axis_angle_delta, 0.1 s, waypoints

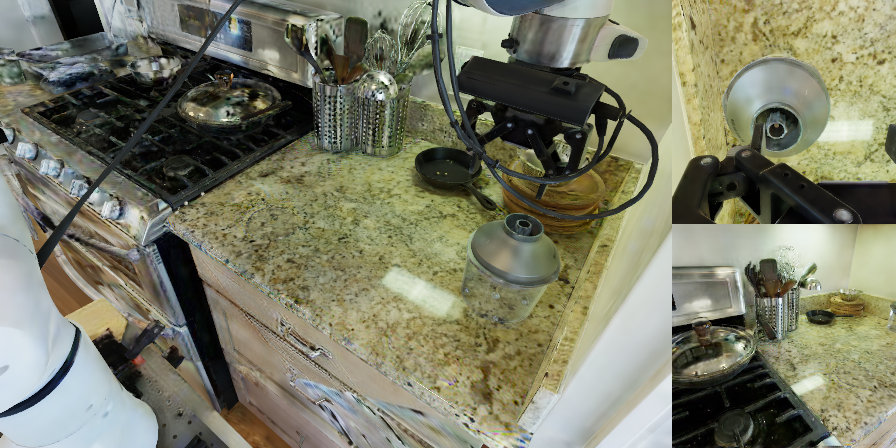R 525 -269 241, 0 0 -100, -1 100 0, 87. Camera 30 -389 560, 58 49 -65, 65 -76 0

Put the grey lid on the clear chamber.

position: 0.0 -0.3 -0.1; rotation: 0.00 -0.55 -0.84 0.3; gripper: 8.8
